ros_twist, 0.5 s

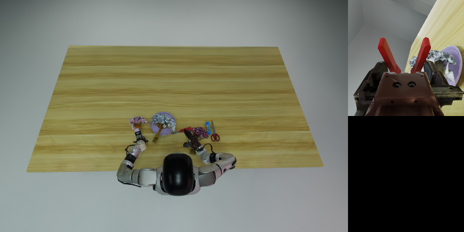R 293 -67 180, 81 58 3, 23 -27 -94, 54. L 276 248 60, 54 19 -82, -35 94 -1, 27. Camera -35 16 1167, 40 0 -92, 0 -100 0

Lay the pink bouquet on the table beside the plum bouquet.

right_twist: {linear: {x: -0.004, y: 0.001, z: 0.032}, angular: {x: -0.01, y: -0.15, z: -0.05}}
right_gripper: {position: 0.051}
left_twist: {linear: {x: -0.014, y: -0.180, z: 0.134}, angular: {x: -0.07, y: -0.79, z: -0.31}}
left_gripper: {position: 0.000}
